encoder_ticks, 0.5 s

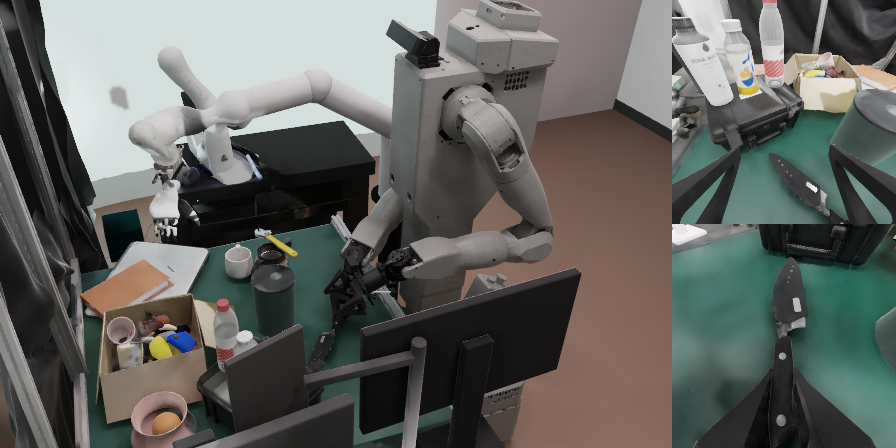R joints 12 -12 37 96 6 -22 15, 382 130 26, 49 67 -56, 80 -60 -1, 22. L joints -32 3 3 -127 4 26 1, 439 256 227, 94 2 -35, 2 -100 1, 89. Camera 873 1507 1388, -27 -78 -56, -94 33 0
2184,1915,2470,3135,2119,1793,2217,22,1689,2081,2086,605,2095,2342,2055,89

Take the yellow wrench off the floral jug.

2182,1918,2469,3116,2117,1805,2212,46,1689,2081,2086,605,2095,2342,2055,89
